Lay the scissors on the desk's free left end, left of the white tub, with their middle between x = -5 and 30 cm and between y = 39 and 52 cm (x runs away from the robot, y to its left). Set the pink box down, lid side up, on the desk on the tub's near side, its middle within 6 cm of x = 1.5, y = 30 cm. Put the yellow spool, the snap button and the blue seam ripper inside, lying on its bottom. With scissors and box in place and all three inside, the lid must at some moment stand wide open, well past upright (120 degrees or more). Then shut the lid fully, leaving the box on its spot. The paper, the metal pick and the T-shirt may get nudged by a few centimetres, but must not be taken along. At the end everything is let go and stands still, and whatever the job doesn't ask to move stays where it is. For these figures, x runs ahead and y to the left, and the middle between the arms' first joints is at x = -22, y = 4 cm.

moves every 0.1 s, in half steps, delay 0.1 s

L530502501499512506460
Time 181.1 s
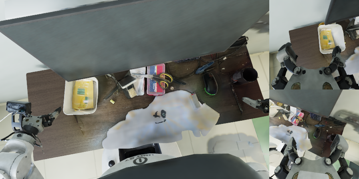C578 R605651285453559565581501558121e614653179 L406678267508555583600499491120e439665152

L560504502499524512460
L560504500499524510460
L560504500499524510460
L568504501499526512460
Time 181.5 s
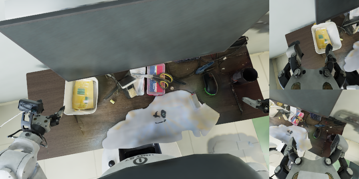C578 R605651285453559565581501558121e614653179 L417679268517557581597507476066e439664151

L560502502501522510464
L560504500501524510480
L568506499499528512492e471488491
L558502500499522510500e465486492
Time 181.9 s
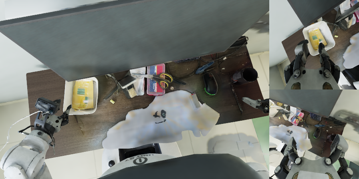C578 R605651285453559565581501558121e614653179 L427679268525558578591513461031e437663150

L558504500499522510500
L568506501499528512500
L560502502499524510500
L560500502501524510500e457490512
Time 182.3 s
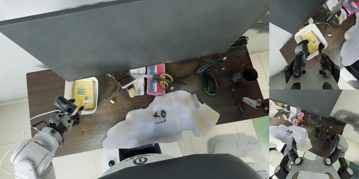C578 R605651285453559565581501558121e614653179 L440680268534562571581520445031e430661150

L568502503501528514500e446490518
L558502500499524512500
L560500502499522510500
L568502503501526512500
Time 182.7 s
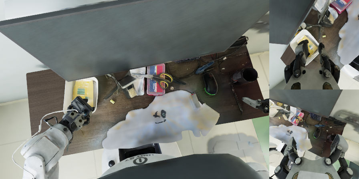C578 R605651285453559565581501558121e614653179 L452681269539565565569526432031e422661154

L560500504501524510500e458496536
L560502504501522510500e455498546
L566506505499524514500
L564506505499524512500
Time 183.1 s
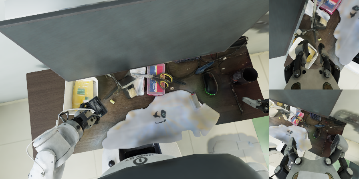C578 R605651285453559565581501558121e614653179 L464682269544569557554530422031e417662163

L565504511499522512500
L569508511499522514500e490512577
L571504512501524512500e487508581
L567508511498522516500
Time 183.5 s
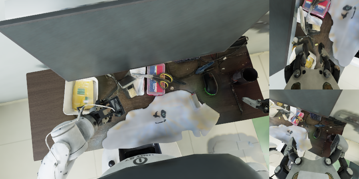C578 R605651285453559565581501558121e614653179 L477683271546574549538534414031e417665177

L571510513498520516500
L579508514499522514500e512504594
L547506511499514508500e487490567
L543506513501514510500
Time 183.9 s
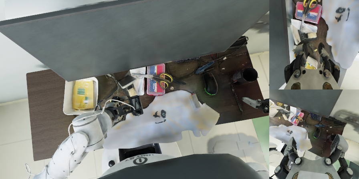C578 R605651285453559565581501558121e614653179 L490685274545578542524535409031e419666192

L555512514498516516500
L575512516498518516500e530492594
L551506511499512510500e504482573
L545508513499512512500
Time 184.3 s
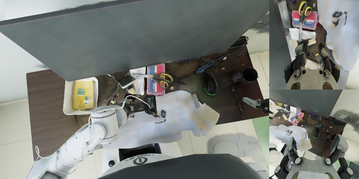C578 R605651285453559565581501558121e614653179 L500687276542583537513535407031e423665204

L557512516499516514500
L575512516499520514500e543476585
L547508511499512510500e515468572
L542510521501512514500
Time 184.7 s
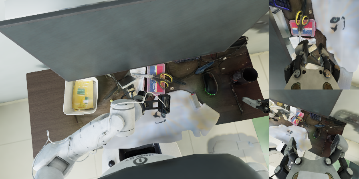C578 R605651285453559565581501558121e614653179 L512689278538587532499535406031e430661219

L552516526498516516500
L568518527498520516500e554458578
L554524540500520518500e546446579
L543528555502520520500
